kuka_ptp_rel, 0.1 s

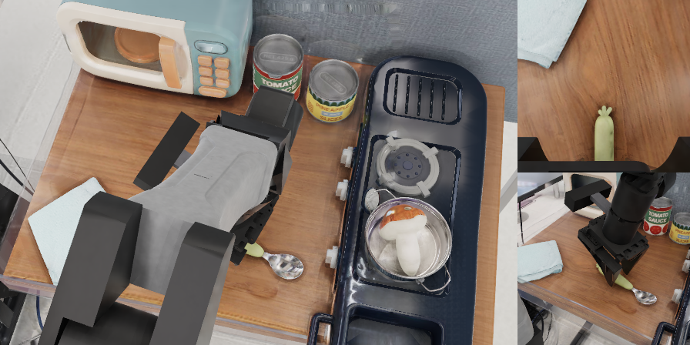R joints -9 96 54 -45 -20 -80, 272 -28 17, 10 33 -94, 95 -32 -1, 46. Camera -26 -103 822, 44 7 -90, 17 -99 0

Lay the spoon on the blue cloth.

PTP_REL {A1 0.01, A2 -0.07, A3 -0.17, A4 0.14, A5 -0.13, A6 -0.05}
GRIP(13.6)
